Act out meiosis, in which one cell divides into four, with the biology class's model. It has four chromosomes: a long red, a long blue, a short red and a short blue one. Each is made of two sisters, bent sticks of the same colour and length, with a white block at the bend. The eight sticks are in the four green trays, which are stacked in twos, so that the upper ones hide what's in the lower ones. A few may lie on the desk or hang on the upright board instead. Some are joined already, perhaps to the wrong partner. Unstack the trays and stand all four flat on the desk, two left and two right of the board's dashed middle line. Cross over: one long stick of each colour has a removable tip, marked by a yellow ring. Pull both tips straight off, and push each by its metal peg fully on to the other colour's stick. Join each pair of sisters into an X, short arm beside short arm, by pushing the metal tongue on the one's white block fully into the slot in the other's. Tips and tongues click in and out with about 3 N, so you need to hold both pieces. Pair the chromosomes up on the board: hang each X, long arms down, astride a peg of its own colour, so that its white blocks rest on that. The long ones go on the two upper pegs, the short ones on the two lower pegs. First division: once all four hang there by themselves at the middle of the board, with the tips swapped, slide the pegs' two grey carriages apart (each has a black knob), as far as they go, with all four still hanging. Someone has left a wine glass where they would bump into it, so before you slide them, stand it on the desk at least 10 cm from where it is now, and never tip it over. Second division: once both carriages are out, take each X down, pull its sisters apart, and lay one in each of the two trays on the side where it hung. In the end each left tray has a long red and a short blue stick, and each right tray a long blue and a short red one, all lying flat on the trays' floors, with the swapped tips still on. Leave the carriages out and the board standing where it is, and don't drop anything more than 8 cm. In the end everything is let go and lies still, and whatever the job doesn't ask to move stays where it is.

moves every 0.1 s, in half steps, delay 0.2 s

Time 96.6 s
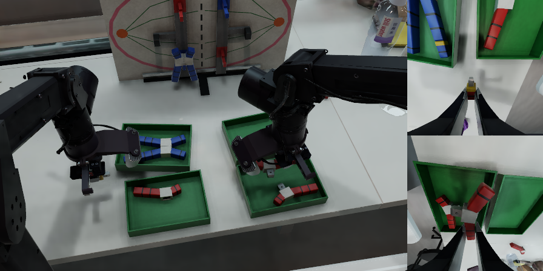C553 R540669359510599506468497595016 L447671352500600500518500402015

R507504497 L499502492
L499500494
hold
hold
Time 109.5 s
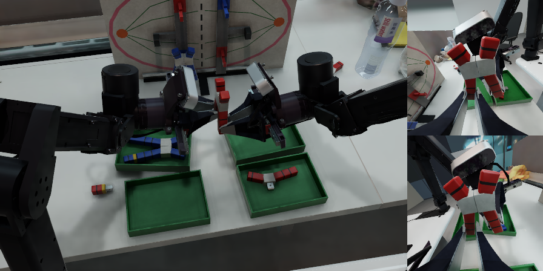C553 R507644363403512477481525595016 L510644374597515521518521404016

R498502510 L503500496
R498502510 L503500496
R498502510 L503500496
R499502508 L503500496
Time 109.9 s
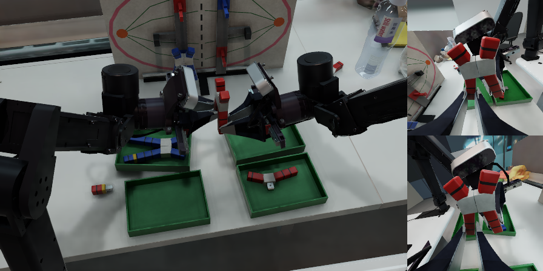C553 R507644363403512478481525595016 L510644374596515522518521404016

R499502508 L503500496
R499502508 L503500496
R500502502 L503500496
R501502494 L503498496
R501502494500504500514 L503500494
R501500494498500500514 L503500494
R501500494498498500511
R502500490 L495502503
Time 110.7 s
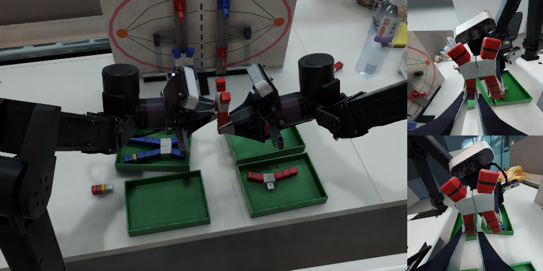C553 R507645364403513481485524596028 L511644373597515520516521404016

R502498490 L495500503
R502498490 L495500503
R502498490 L495500503
R502498490 L497500504
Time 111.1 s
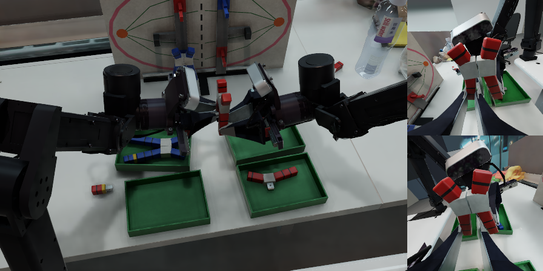C553 R507645364403513481485524596029 L510644373597515519516521404016

R501498492 L497502506
R537498498 L497502506
R572500504 L497502506
R557500502 L497502506
